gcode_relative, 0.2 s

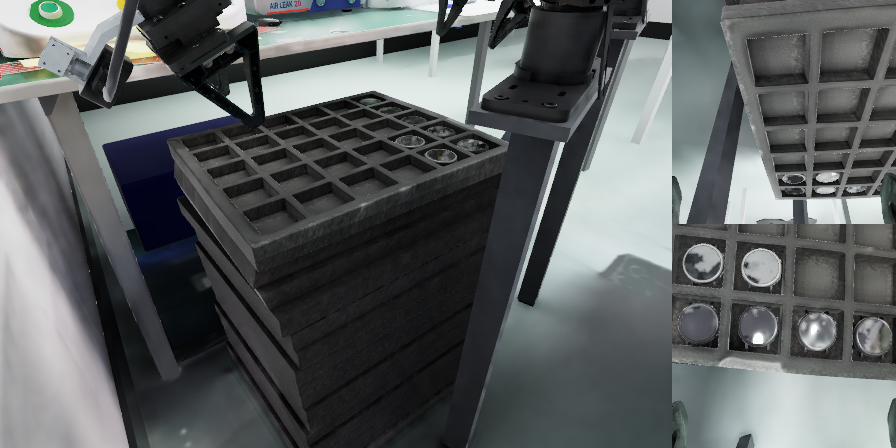R 174 4 11, 18 48 -86, 96 -27 5, 97. L 230 433 15, -16 -35 -92, 91 -41 0, 98. Camera -77 675 127, 51 -65 -56, -80 -60 -3

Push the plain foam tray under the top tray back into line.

T1 G91 G1 X-1.8 Y-4.3 Z-2.7 A-1.1 B0.4 C0.0 S97.7
T2 G91 G1 X0.0 Y0.0 Z0.0 A0.0 B0.0 C0.0 S98.0
